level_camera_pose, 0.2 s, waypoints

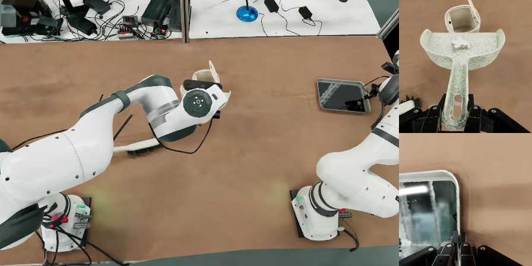R 911 1112 746, -38 93 3, 92 38 -9, 6. L 16 822 469, 5 90 44, 99 0 -12, 28. Camera 1133, 1 90 43, 100 -1 0
R728778436462593503592538491006 L504706367505590544599500488028

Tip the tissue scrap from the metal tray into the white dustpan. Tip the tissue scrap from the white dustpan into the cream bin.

R728778437462593504592538491000 L504706367505590544599500488000
